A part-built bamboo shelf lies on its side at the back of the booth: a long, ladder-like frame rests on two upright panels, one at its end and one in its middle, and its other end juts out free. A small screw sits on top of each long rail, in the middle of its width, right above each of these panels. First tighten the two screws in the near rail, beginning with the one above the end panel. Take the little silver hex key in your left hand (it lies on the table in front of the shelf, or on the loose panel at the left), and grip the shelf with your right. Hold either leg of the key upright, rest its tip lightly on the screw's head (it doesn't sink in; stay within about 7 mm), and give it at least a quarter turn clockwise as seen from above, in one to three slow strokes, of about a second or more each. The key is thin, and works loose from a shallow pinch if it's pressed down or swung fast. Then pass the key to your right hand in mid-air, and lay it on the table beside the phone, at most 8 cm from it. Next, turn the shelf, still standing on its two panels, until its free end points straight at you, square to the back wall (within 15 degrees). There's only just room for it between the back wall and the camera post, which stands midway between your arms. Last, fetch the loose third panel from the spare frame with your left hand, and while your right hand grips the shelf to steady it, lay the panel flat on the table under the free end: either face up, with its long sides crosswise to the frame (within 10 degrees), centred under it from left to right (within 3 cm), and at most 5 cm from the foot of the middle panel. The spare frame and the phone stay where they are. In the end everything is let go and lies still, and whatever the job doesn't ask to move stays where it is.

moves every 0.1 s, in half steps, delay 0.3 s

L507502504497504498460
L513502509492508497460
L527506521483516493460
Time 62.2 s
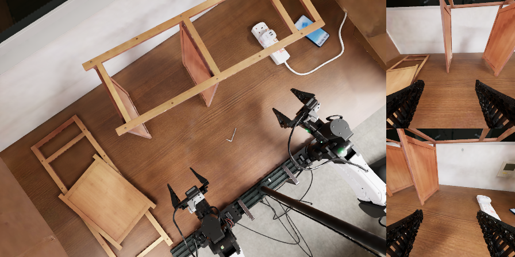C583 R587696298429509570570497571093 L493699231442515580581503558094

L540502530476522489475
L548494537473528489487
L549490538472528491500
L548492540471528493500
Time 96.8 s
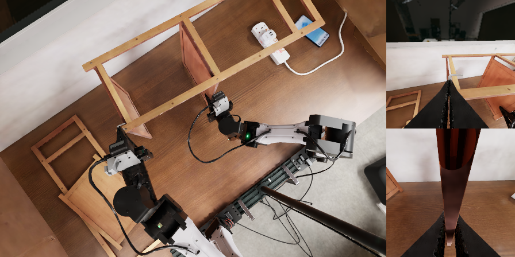C583 R520710307452526584586498550010 L458642267465513593593498536003

L528502505501552506498
L527500503503552507498
L525500502503550507498
L523500501503550507498
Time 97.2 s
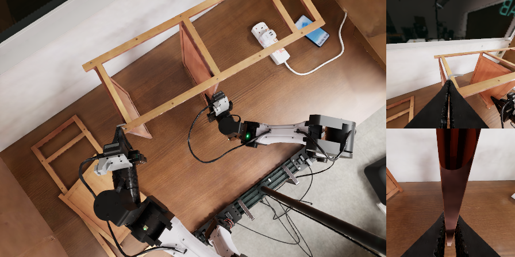C583 R520710307452526584586498550010 L458642267484513598599498517003

L522498500504548508498
L518498498506546509498
L517498497506542509498
L516500498506538509498
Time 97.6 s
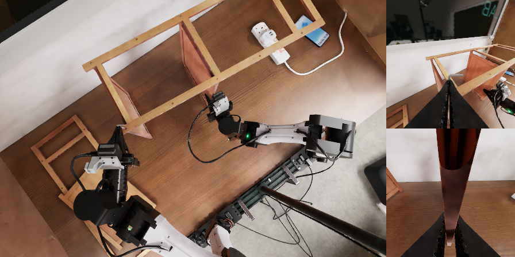C583 R520710307452526584586498550010 L458642268502514599600498498003

L513500499506532506498
L511502498506528506498
L509502497505522503498
L508504498503520502498
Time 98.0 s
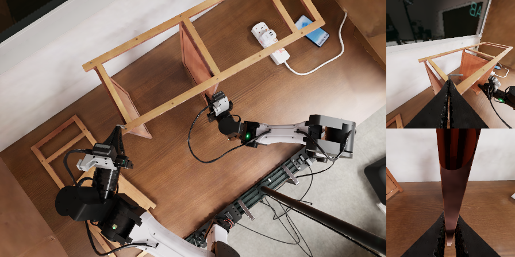C583 R520710307452526584586498550010 L458642268517514598598499483003

L507504497503516499498
L504504498504514501498
L504498498506510499498
L507490497504508498498
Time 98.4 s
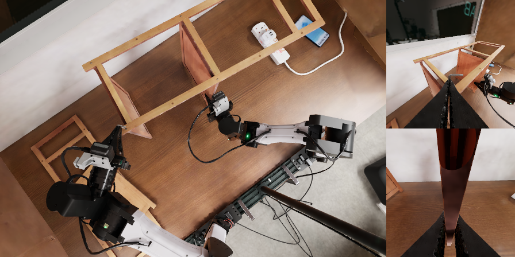C583 R520710307452526584586498550010 L459642268524515596597498476003

L507490497504508498498
L507492497504508498498
L505498496504508498498
L505502496504508498498
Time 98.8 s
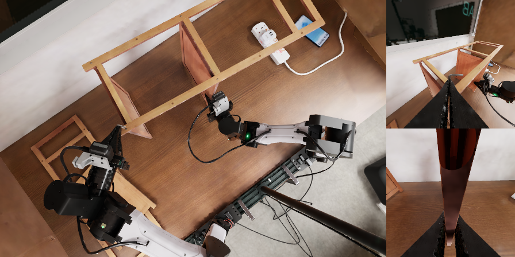C583 R520710307452526584586498550010 L459641268525515596597498474003

L505502496504508498498
L506502499504508498498
L506500499504508498498
L506500499503506499498
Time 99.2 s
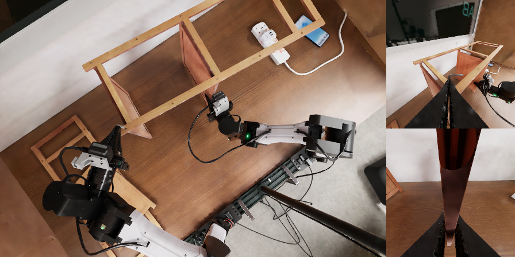C583 R520710307452526584586498550010 L459641268526515596597498474003

hold
hold
hold
hold
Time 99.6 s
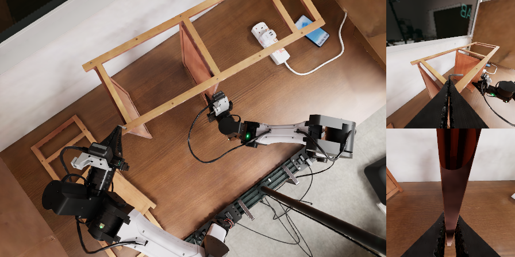C583 R520710307452526584586498550010 L459641267529513595596497472003

hold
L496496499498498499498
L492492502497494501498
L489482502490486501498
